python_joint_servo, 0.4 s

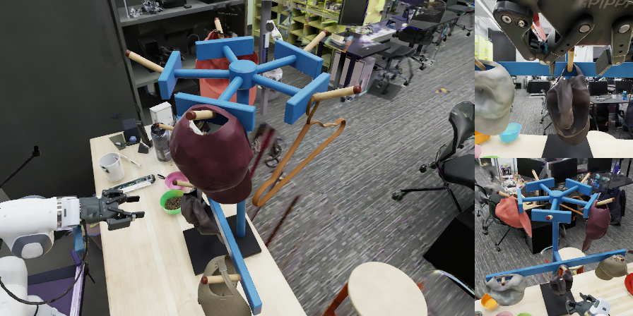R joints 10 -59 -4 -162 0 172 -4, 444 42 347, 91 14 -39, 16 -99 0, 65. Camera 552 -579 1039, 23 71 -67, 95 -31 0
arm.servo_j([0.183, -1.029, -0.072, -2.823, -0.008, 2.997, -0.076])
arm.gripper.move(0.065)

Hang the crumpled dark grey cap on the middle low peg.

finish()
